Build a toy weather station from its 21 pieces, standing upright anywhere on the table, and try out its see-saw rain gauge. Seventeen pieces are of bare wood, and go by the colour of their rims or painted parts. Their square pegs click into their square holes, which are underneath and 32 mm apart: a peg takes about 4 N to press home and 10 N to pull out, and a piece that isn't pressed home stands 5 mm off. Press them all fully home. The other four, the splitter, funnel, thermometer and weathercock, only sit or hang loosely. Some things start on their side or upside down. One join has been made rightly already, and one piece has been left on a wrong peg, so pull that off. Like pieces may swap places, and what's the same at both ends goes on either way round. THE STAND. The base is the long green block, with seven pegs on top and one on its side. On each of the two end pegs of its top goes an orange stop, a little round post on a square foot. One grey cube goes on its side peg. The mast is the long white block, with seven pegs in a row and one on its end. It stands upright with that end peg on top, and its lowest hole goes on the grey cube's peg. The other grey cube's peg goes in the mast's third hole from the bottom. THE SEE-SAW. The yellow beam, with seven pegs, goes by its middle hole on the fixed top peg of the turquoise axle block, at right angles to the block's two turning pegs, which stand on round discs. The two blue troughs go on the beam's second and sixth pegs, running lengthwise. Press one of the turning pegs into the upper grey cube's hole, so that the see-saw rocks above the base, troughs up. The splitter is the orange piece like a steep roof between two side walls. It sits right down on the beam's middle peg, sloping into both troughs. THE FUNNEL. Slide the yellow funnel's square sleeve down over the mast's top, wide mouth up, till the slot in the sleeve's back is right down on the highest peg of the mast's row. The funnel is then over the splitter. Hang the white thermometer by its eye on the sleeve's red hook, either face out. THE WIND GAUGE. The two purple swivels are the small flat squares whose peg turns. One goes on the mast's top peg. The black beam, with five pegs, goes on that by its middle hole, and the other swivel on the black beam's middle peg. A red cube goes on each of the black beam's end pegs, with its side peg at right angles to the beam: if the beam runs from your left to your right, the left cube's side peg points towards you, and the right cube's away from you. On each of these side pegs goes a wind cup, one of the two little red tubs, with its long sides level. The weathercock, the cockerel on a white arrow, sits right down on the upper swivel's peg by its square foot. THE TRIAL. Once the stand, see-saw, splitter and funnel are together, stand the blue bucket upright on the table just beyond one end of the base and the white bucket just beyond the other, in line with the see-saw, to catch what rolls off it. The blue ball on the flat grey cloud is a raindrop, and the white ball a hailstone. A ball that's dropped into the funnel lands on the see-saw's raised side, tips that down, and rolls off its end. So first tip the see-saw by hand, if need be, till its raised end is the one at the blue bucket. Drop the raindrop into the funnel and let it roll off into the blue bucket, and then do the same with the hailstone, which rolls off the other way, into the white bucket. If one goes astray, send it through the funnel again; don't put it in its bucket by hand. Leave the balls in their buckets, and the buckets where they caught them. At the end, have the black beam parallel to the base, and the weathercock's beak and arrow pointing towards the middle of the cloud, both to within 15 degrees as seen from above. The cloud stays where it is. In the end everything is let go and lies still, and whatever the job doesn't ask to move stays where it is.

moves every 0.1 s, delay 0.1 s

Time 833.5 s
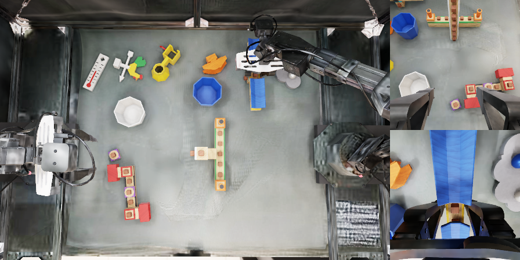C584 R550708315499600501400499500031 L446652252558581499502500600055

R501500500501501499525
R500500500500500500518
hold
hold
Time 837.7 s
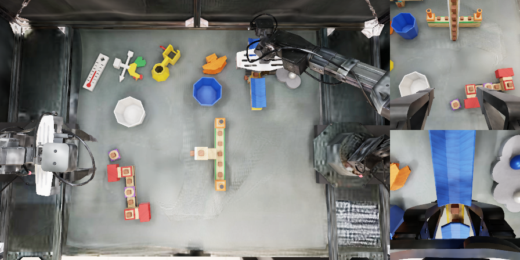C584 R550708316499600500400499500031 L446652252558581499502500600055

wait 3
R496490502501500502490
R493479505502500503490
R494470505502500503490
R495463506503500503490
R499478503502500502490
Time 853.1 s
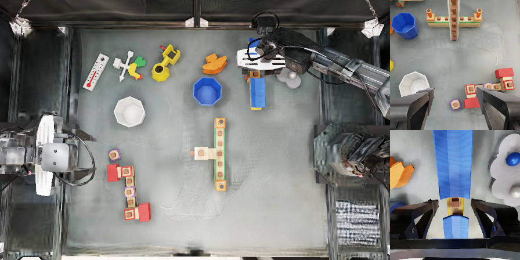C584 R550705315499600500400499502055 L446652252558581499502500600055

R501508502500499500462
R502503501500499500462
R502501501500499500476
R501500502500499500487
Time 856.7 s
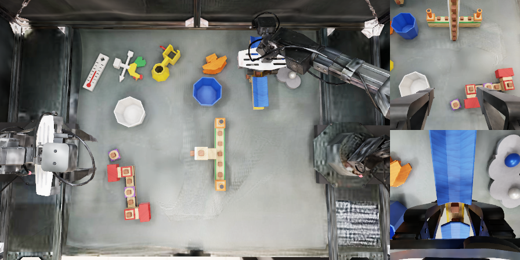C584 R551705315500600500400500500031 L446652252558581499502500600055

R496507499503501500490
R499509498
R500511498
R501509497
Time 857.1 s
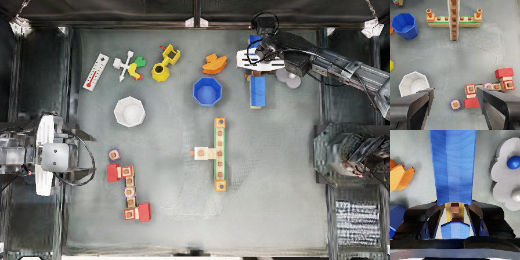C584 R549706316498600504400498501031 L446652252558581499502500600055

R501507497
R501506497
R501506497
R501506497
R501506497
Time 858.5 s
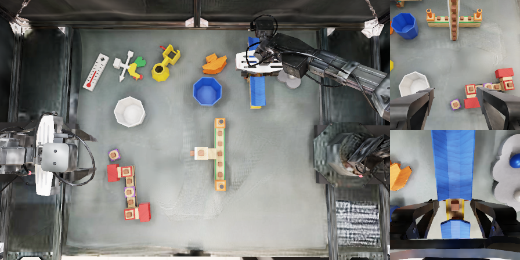C584 R550708315499600503400499501053 L446652252558581499502500600055

hold
hold
hold
R497490503501500501500
R494480505502500503500
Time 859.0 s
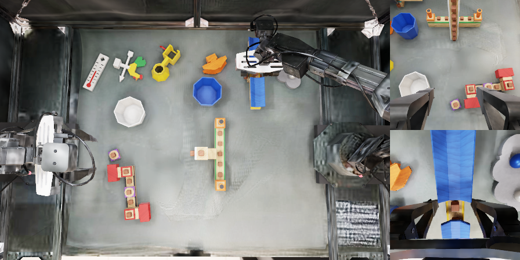C584 R550708315500600503400500501055 L446652252558581499502500600055

R494471505503500503500
R494465505503500503500
R496467504501500502500
R497469503499501502500
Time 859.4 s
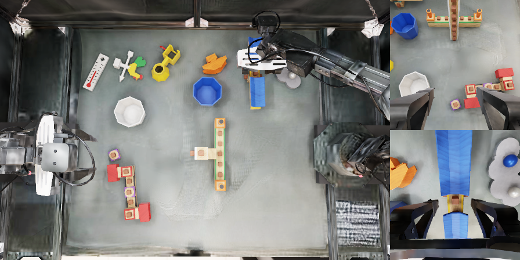C584 R550702315499600504400499502055 L446652252558581499502500600055

R498476504498501502500
R499482504498501501500
R501494505
R502504504499501501500
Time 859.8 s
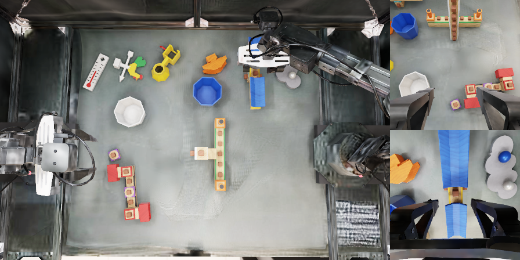C584 R549696314500600500400500502055 L446652252558581499502500600055

R501504504
R502503503
R502501503
R502500504
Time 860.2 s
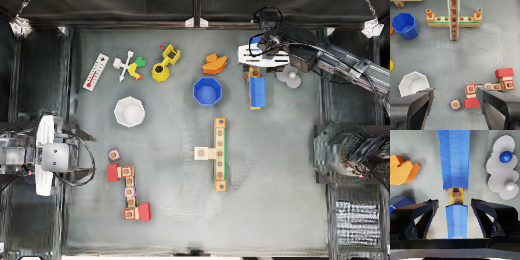C584 R549697314499600500400499503055 L446652252558581499502500600055

R503500503
R502500503
hold
hold
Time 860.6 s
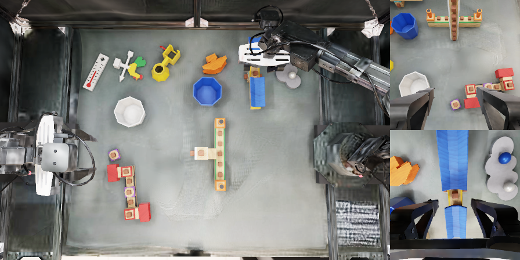C584 R550697315499600499400499503055 L446652252558581499502500600055

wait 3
R499508500
R499516501500499500500
R500524501500498499500
R500528501
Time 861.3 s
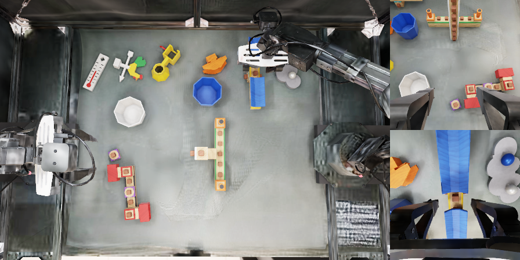C584 R549701316499600499400499502055 L446652252558581499502500600055

R501523500
R501517500
R501509500501499500462
R501504500501499500462
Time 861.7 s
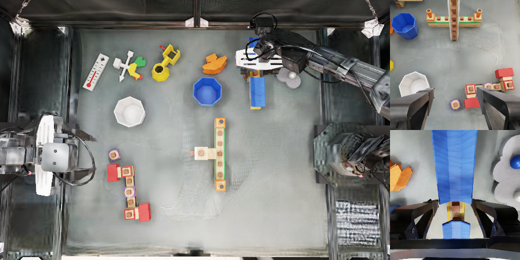C584 R549708316499600499400499501049 L446652252558581499502500600055

R501501500500499500476
R501501499500500499487
R501501499500500500487
R501501499500500500487
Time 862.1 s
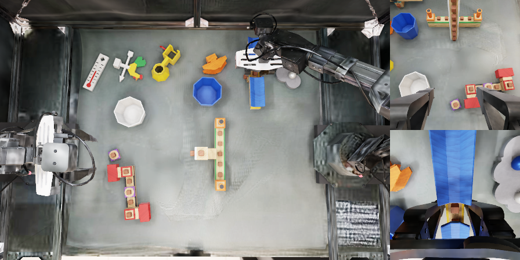C584 R549708316499600500400499501031 L446652252558581499502500600055

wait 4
R497489503501500501490
R494478506503500502490
R495470504503500502490
R494463504503500503490
R497479500501499502490
R500496496499499500490
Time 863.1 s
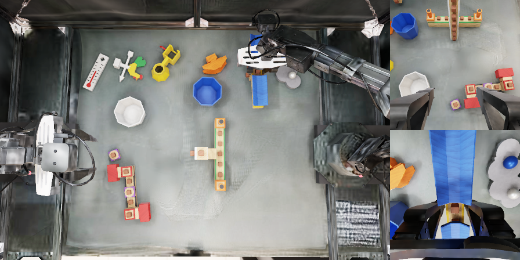C584 R550703316499600500400499500031 L446652252558581499502500600055

R499506497
R499509498
R497506499
R497501499
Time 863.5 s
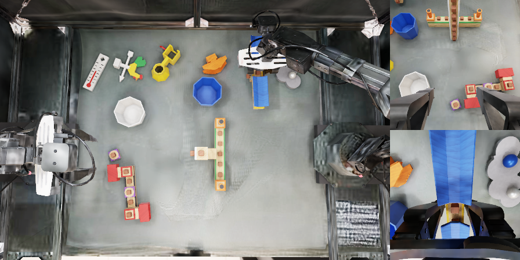C584 R551704315500600500400500500031 L446652252558581499502500600055

R497499499
R497499499
R497499499
R497499499
R498498500
R498498500
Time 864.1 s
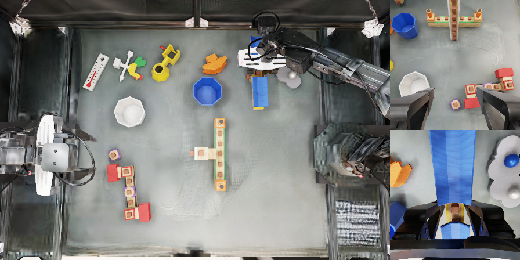C584 R551705315500600499400500500031 L446652252558581499502500600055

R499498501
R498498501
R498498501
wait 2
R498501502502501501490
R497504502
R498507501503501500490
R499509499
R500510497
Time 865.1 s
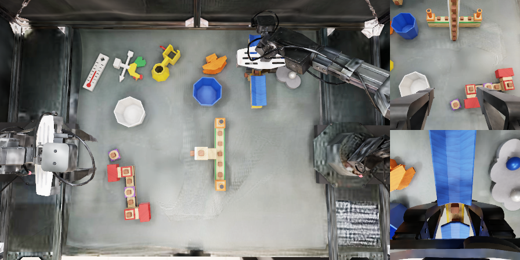C584 R549705316498600502400498500031 L446652252558581499502500600055

R502511496
R503509496
R504507496
R504506496
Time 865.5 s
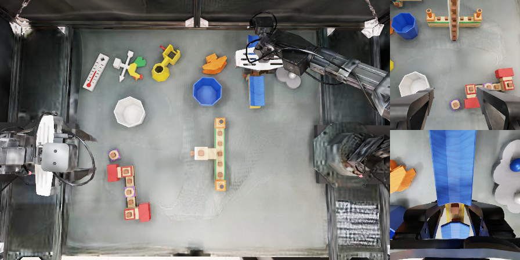C584 R549707317498600503400498500031 L446652252558581499502500600055

R504505496
R503504497
R501502498
R500501498
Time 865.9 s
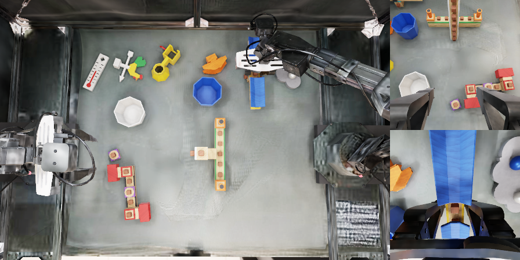C584 R550708316499600503400499501031 L446652252558581499502500600055

hold
hold
hold
hold
R500500500500501500525
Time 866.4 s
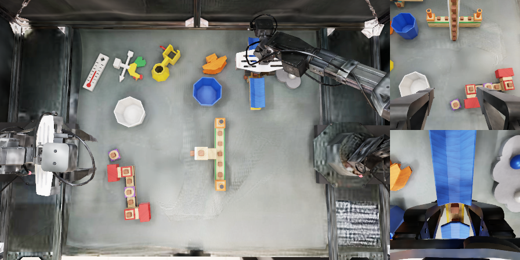C584 R550708316499600502400499501031 L446652252558581499502500600055

R501500501500500500525
R500500500500500500518
hold
hold
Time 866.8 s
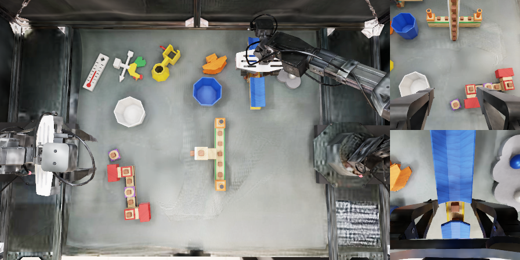C584 R550708316499600502400499501055 L446652252558581499502500600055

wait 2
R497490503502500502500
R494480505503500503500
R495471505503500503500
R495465505502500502500
R496467503
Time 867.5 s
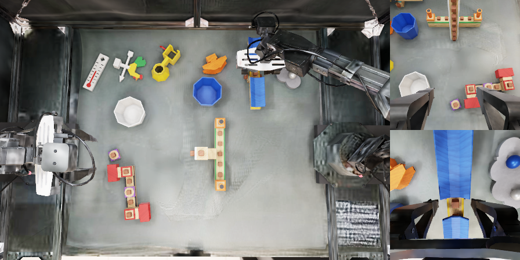C584 R549704316499600503400499501055 L446652252558581499502500600055

R497470502500500501500
R498477502499501501500
R498482502499501502500
R499494503499501501500
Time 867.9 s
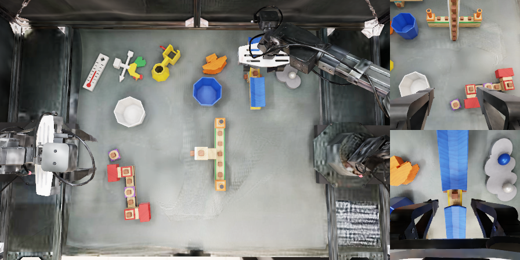C584 R550697315500600501400500502055 L446652252558581499502500600055

R499503503
R499503504
R500502504
R501501502
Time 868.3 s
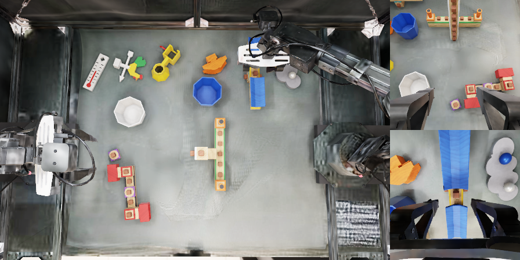C584 R549697315499600501400499502055 L446652252558581499502500600055

R502501502
R502501502
R502500502
R501500501
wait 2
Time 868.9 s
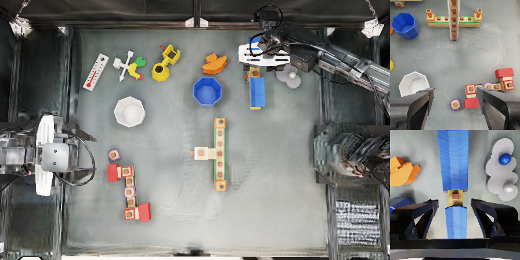C584 R549697315499600501400499502055 L446652252558581499502500600055

hold
R500508501499499500500
R500517502
R500524502499498500500
R501527501
R501522500
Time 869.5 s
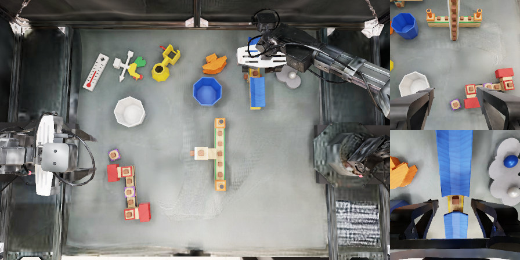C584 R549703316499600500400499500055 L446652252558581499502500600055

R500516500
R500509500500500500462
R500504500500500500462
R500501500500500500476
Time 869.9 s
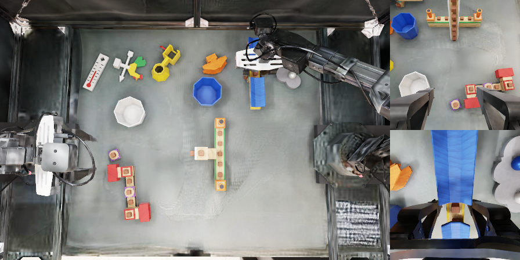C584 R549708316499600500400499500037 L446652252558581499502500600055

R500501500500500499487
R500501500500500499487
R500501500500500500487
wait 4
R497490503501500501490
R494478506503500502490
R495469505503500502490
R495463504503500503490
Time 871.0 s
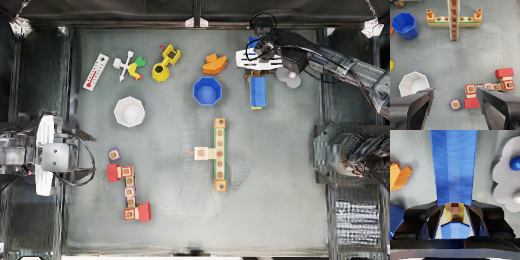C584 R550708316500600499400500500031 L446652252558581499502500600055

R498478499501500502490
R501495496500500500490
R500503497
R500507497
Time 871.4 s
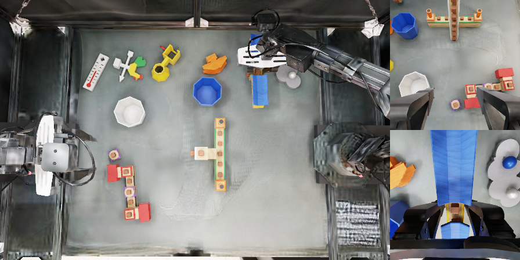C584 R550703316500600500400500499031 L446652252558581499502500600055

R499505499
R499501499
R499498499
R499498499
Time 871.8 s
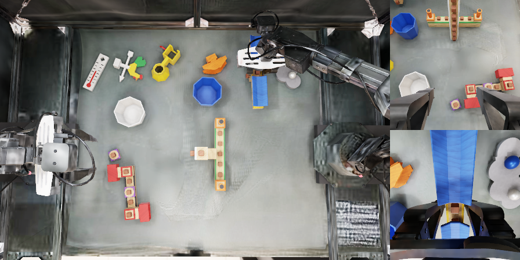C584 R550705316500600500400500499031 L446652252558581499502500600055

R499497499
R499497499
R499497499
R499497499
R499497499
R499497499
R499498499
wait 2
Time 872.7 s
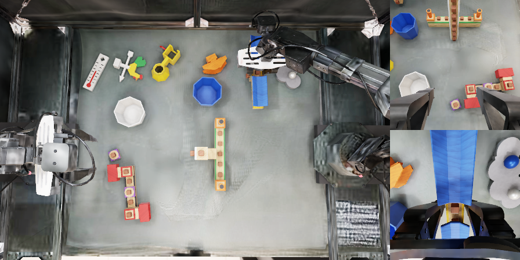C584 R550705316500600500400500500031 L446652252558581499502500600055

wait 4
R500503500
R499506500501500501490
R499508500
R498509500502500500490
R499510501
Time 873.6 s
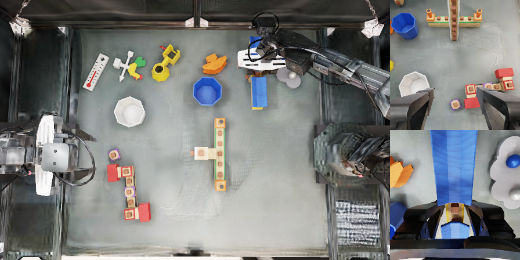C584 R550705315499600501400499500031 L446652252558581499502500600055

R500510500
R501509500
R501508500
R501507500
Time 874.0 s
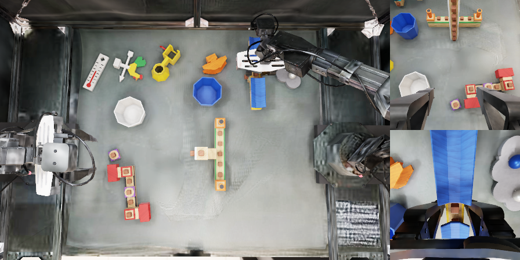C584 R550707315498600503400498500031 L446652252558581499502500600055

R501506500
R501505500
R501505500
R501504500
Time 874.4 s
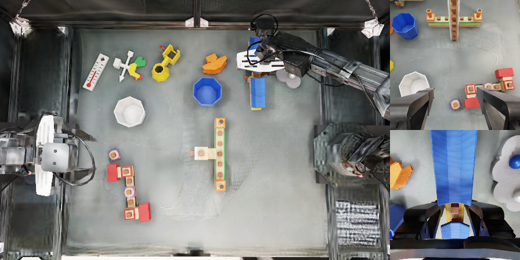C584 R550708315499600502400499500031 L446652252558581499502500600055

R500503500
hold
hold
hold
R500500500500500500525
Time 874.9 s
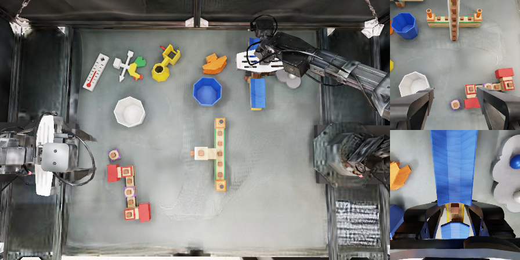C584 R550708315499600502400499500031 L446652252558581499502500600055

R500500500500500500525
R500500500500500500518
hold
hold
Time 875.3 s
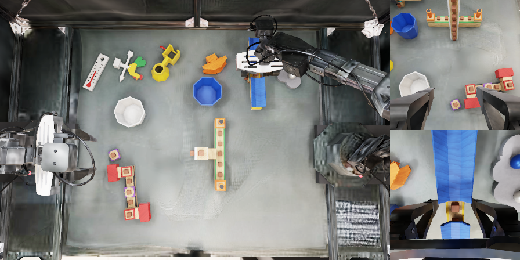C584 R550708315499600502400499500055 L446652252558581499502500600055

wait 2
R497490503501500502500
R494480506502500503500
R494470506502500503500
R495464505502500503500
R497466503
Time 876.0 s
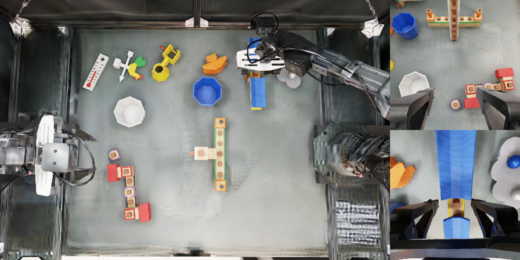C584 R549704315499600502400499500055 L446652252558581499502500600055

R498469502500501502500
R499476502499501501500
R499481503
R500494502499501501500
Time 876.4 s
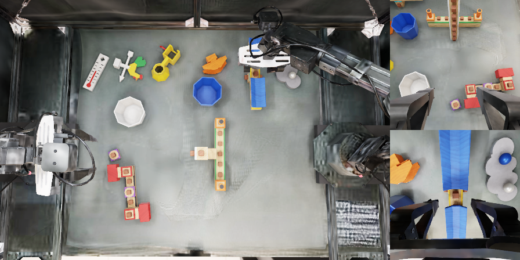C584 R550697314500600500400500500055 L446652252558581499502500600055

R501503502
R500503503
R501503502
R502501502
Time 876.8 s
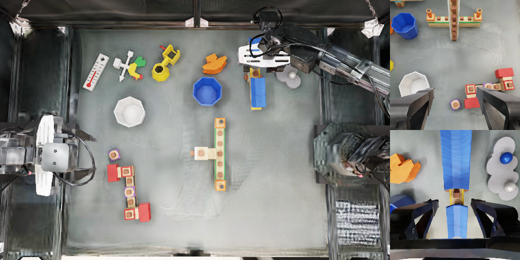C584 R549697314499600500400499501055 L446652252558581499502500600055

R502501502
R502501502
R502500502
R502500502
R502500502
hold
